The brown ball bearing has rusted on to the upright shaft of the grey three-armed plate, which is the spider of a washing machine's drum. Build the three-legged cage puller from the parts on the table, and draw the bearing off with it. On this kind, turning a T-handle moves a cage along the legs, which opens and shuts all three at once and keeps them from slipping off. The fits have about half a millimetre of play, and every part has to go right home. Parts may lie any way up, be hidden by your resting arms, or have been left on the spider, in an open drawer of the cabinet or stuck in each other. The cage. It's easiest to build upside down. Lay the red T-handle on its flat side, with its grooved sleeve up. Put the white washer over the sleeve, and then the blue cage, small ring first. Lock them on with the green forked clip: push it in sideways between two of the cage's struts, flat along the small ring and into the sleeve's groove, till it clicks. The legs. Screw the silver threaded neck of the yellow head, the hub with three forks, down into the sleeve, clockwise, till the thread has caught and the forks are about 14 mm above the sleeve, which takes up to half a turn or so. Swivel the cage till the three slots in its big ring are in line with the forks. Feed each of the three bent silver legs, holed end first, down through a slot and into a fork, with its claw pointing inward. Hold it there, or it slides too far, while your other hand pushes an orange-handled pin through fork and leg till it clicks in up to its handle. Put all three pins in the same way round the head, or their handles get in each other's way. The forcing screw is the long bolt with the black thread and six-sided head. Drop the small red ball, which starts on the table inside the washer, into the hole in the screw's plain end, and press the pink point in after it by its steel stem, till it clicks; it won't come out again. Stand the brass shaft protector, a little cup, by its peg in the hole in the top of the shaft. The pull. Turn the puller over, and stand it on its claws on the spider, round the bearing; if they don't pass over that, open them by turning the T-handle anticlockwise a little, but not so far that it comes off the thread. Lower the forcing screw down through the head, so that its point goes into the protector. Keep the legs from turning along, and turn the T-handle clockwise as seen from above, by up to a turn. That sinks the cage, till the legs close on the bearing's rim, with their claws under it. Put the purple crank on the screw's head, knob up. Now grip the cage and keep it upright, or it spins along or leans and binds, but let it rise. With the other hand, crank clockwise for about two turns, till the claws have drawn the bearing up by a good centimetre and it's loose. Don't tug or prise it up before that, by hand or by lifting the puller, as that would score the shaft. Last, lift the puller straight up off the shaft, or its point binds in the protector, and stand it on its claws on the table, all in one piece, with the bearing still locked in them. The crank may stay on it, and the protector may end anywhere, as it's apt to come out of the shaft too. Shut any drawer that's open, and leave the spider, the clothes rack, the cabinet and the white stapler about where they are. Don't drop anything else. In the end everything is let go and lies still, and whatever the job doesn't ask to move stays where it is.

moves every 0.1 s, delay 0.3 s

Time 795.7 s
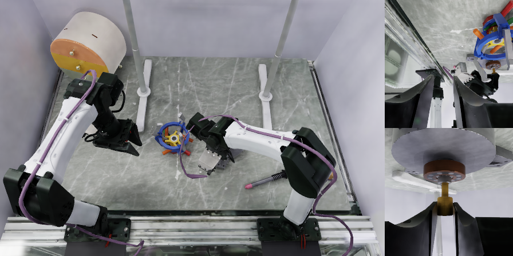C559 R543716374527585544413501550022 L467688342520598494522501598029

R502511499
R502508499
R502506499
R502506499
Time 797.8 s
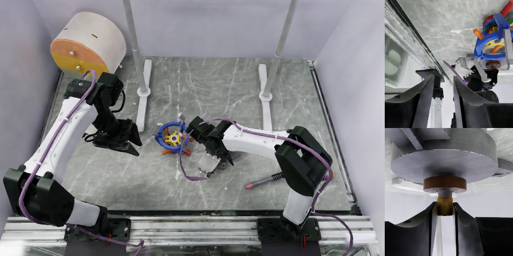C559 R543721374527585545414501550022 L467688342520598494522501598029

R499498501
R499497502
R499497502
R499497502
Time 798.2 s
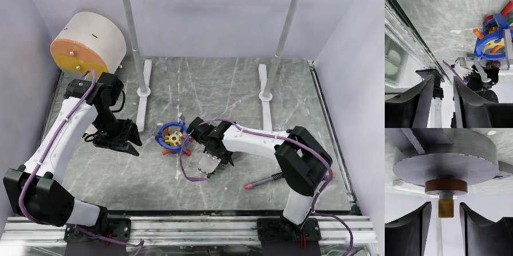C559 R543722374527586544413501550041 L467688342520598494522501598029

R499497502
R499489502 L510496505503506504506
R499481502 L519491511506513508506
R499467502 L528491516509518512500
R499455502 L529496519509518515500
R513454493 L523503517508515516500
R526458484 L518504516508513515500
R535468477 L513504515507511513500
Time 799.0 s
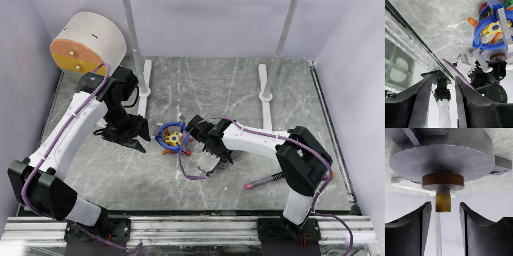C559 R542719375526586544413500550041 L474685345515599499537496593034

R541475474498500497500 L513504515508511513500
R544481474497500496500 L515505515508512513500
R542484476497500496500 L515506514508512513500
R542482476497500496500 L515507515508513513500
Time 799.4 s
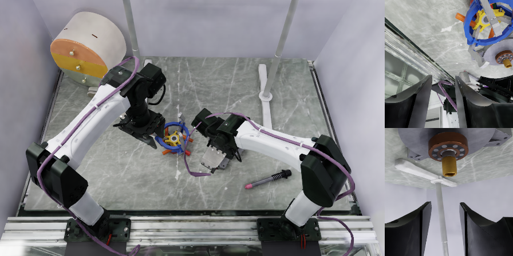C559 R546706372522585548413495550041 L481685349504600505551494586034

R541481476497500496500 L515508516508514513500
R540484476497500496500 L514508516508514513500
R530491482496499496500 L518510517509517514500
R519498488496499496500 L521512518511518516500
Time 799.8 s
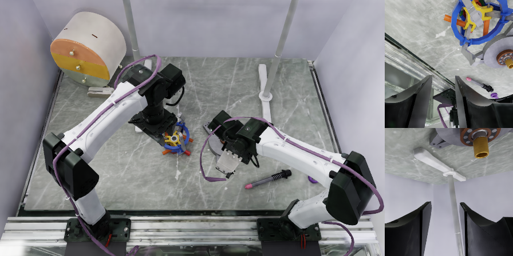C559 R556699365523585548414495550041 L488687352495599512562493578034

R510504493496499496500 L515509515509514513500
R507507495496499496500 L514512516509513512500
R506506496496500497500 L511512517509512511500
R505505497497500497500 L513512518510512510500
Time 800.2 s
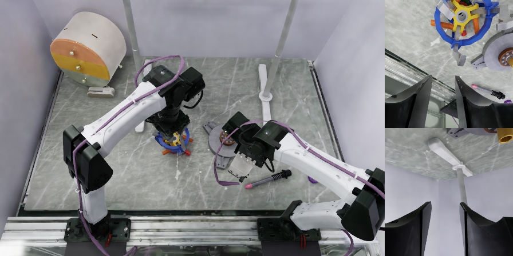C559 R564694361523585548414495550041 L495689355487597520574496567034

R504504498497500498500 L515512517509511508500
R504503498 L511508514507508505500
R503503499 L507504513506505503500
R501502499 L504505512506503502500
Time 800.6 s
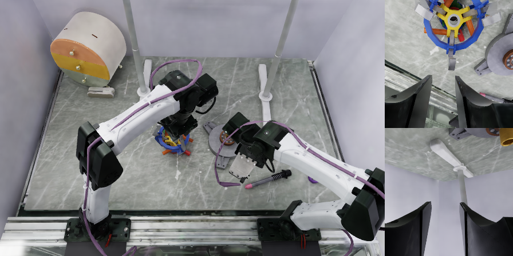C559 R564695361524585547413497550041 L498693357481594527581500558034

L504507510505502502500
L503511509504502502500
L502514507503501502500
L501516506503501502500
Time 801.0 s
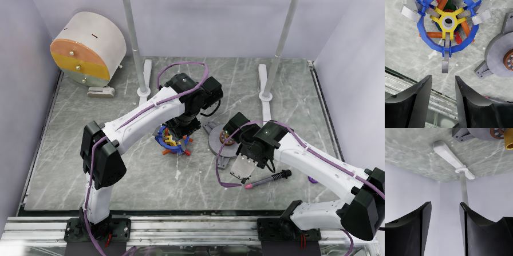C559 R565696360525586545413499550041 L499694359480593530584501555034

L501514506503501502500
L502510506504501501500
L502506506504501501500
L501504506504501501500
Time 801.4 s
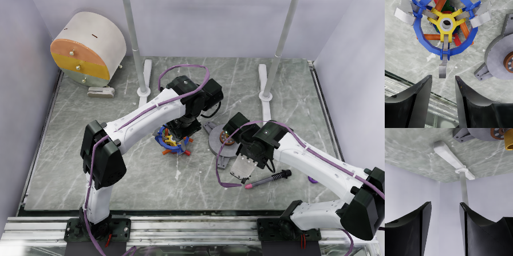C559 R565696360525586545413499550041 L500697359479593530584501554034

L500502505504501501500
L500502505504501501500
L499501505503501502500
L500500504503501501500
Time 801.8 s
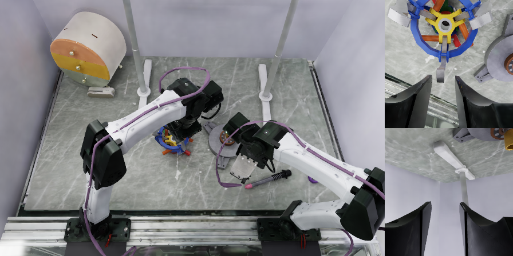C559 R565696360525586545413499550041 L500699359480593530584501554034

L500499503
L501499501
hold
hold
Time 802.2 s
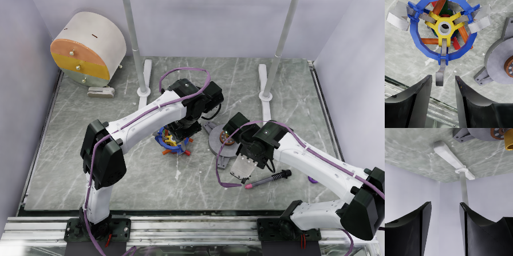C559 R565696360525586545413499550041 L500700360479592532584501554034

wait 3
L499507497
L499513496501500499500
L499514496
L502511499502500497500
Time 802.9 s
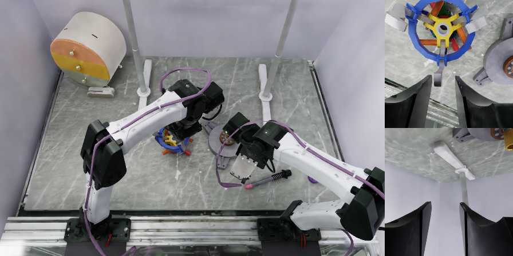C559 R565696360525586545413499550041 L500700361479592533584500554034

L505506503503499496500
L504506503503499496500
L504506503502499497500
L503504502502499497500
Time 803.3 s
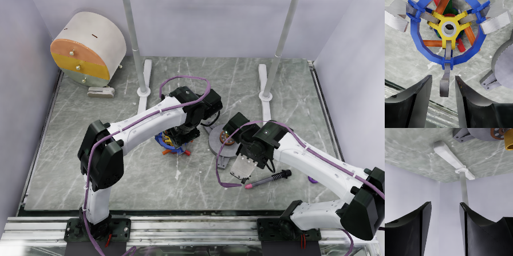C559 R565696360525586545413499550041 L499706359477592532585503553034

L504503503502499497500
L503504502502499497500
L503503502
L502501502
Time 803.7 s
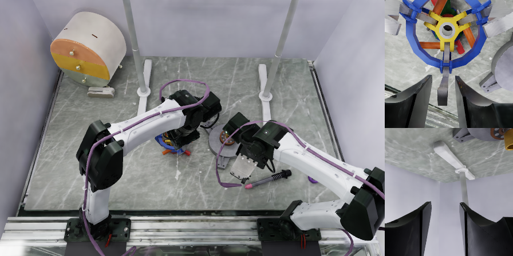C559 R565696360525586545413499550041 L499708359478592533585501553034

L503498502
L503497502
L502497501
L501497501
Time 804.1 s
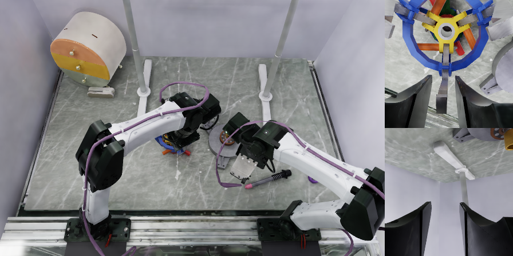C559 R565696360525586545413499550041 L499710359479592533585500553034

L501497500
L501498500500500499465
L501499500500500500465
L501500500499500500478
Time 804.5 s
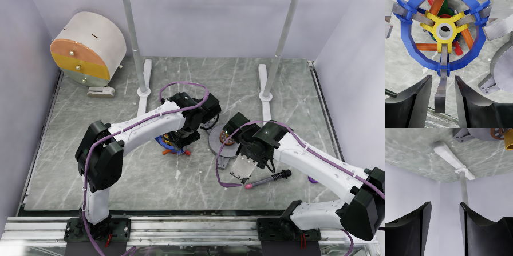C559 R565696360525586545413499550041 L499710359480592534585499553034

L500500500499499500492
L500500500499499500491
L500500500499500500491
hold
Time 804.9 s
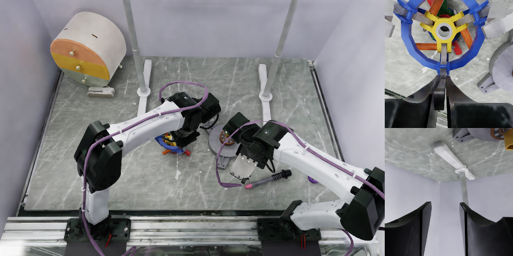C559 R565696360525586545413499550041 L499709359480592535585498553009

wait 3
R498496501502506505540 L500494500
R495492502503512511540 L499487500500500500491
R493489503503516516537 L500473500
R492488502503518519510 L500462501
R496492500502515515507 L499465502
R498493499501517515500 L495476502505501495491
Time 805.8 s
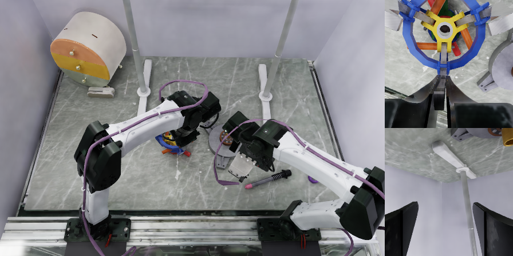C559 R564695361523586545416494554081 L500707359481592534585498553009

R497493499500518516500 L491489500507503491491
R496490501501521519500 L490491500510505485491
R494489501501522521500 L495480504515507478491
R494490500501523521500 L502472513519507472491
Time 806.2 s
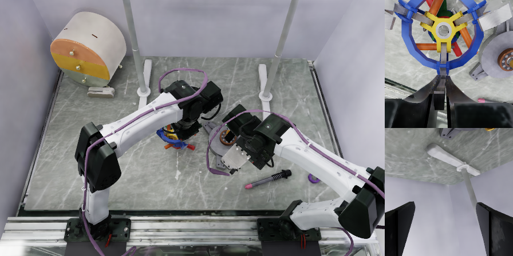C559 R562692361517588545426480565089 L501699359484592535585495553009

R494490500500523521500 L507472517521507470491
R494491500499523522500 L511475518521507470491
R494491501499523522500 L514477518521508471492
R493491501499522522500 L516474519521508470491
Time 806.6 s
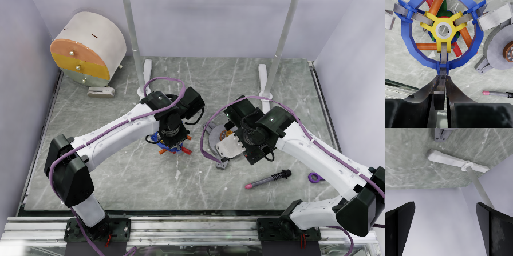C559 R560688362509589545445467577089 L495698355499592539585480549009

R491490501499522522500 L517469521523508468491
R490490501498522523500 L518465522524508467491
R491490501498522523500 L518461522525509466491
R491490501498522523500 L520458522526509466491
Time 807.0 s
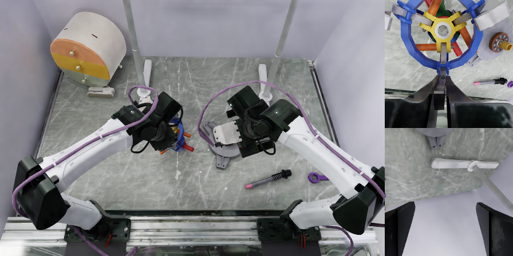C559 R558685363501590544469458586089 L492697354519586547581459543009

R490490501498522523500 L521455522527510465491
R489490502497522524500 L520452521528510465491
R488489503497522524500 L520448520529510464491
R488489504497522524500 L519444519530511464491
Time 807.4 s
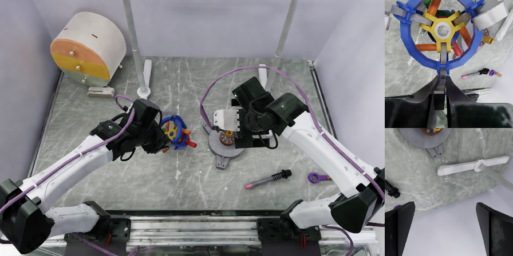C559 R556682363492589544496456589089 L490697354537576553571439537009

R486489505497521525500 L519440518532511463491
R486489505497521525500 L518436517533511463491
R485488506497521526500 L516433515534511462491
R483486508498520526500 L515430512534512462491
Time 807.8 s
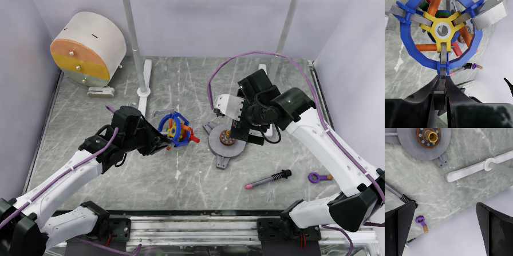C559 R554680363484588544522460589089 L489697356553561558556423529009

R482485509498520527500 L512426509536512462491
R482485510498520527500 L511424506537512463491
R482484510498519528500 L509424503538512463491
R481483510498519528500 L508431501534511470491
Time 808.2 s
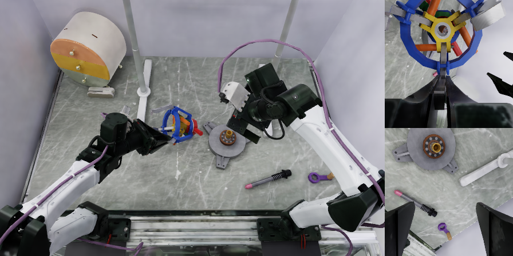C559 R552678363476587543547471584089 L489696358567541562536409521009

R481482511498518528500 L506438498531510476491
R481481510498518529500 L504442495528508482491
R482481510497518529500 L504444494527507486491
R482481509497517529500 L504447494525506489491
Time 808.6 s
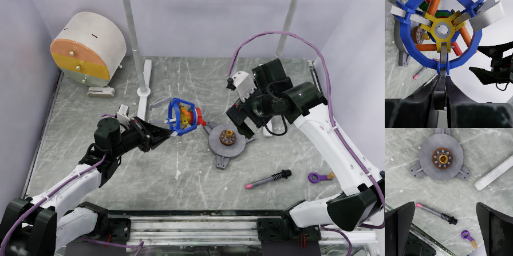C559 R549677364467584544567487574089 L491691361575519564516402510009

R482483508496517529500 L503454494523505491491
R482485507495516528500 L502459495521504492492
R483487506495516528500 L501462496520503493492
R483487507494515528500 L500465497519502494492
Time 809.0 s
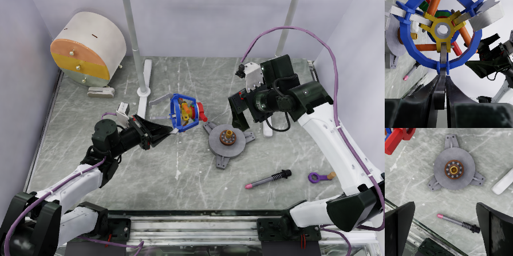C559 R546675366458578546580508560089 L492686361578509562508400504009

R483487507494514529500 L499469499517500495492
R483485508494514529500 L499473500515500495492
R483485508494513529500 L499476500513499496492
R483484508494513529500 L499480500511499497492
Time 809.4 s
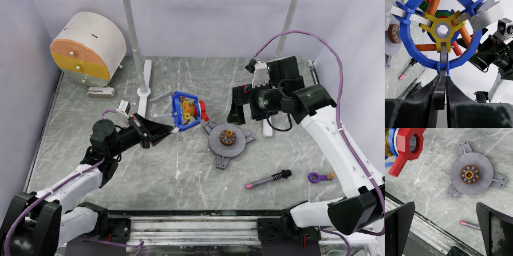C559 R543674366450573547585530544089 L492683360580503560505400498009

R483484508494512529500 L499484501509499497492
R483484509494512529500 L499488501507499498492
R483483509493511529500 L499491501505499499492
R484483509493510529500 L499496501
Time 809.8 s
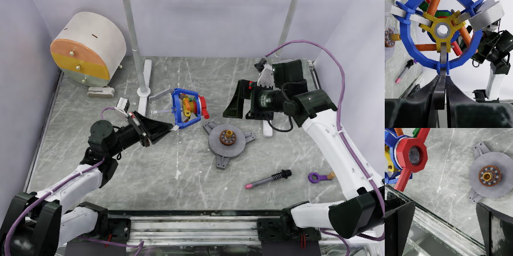C559 R540674367442565548581553526089 L492679360580497559503400491009

R484483508493509529500
R485483507492509529500
R485482507492508529500
R485481508492507529500
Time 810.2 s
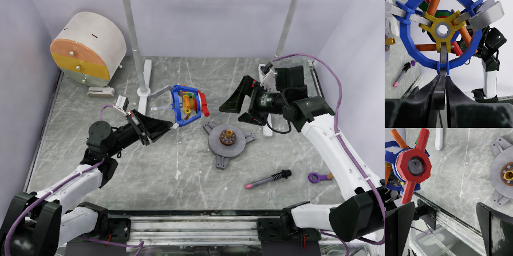C559 R536674369434557549569572508089 L492676360580492559501401486009

R486482507492507529500
R486482507491506529500
R486482506491505528500
R487480506491504528500 L500502501
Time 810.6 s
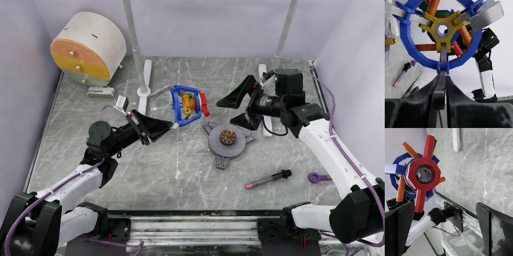C559 R532675370427549549550586489089 L492676360580492559501401486009

R487482507490504528500 L500502501
R487485507494502522500 L500502501
R487488508497500516500 L500502501
R488488507501499511500
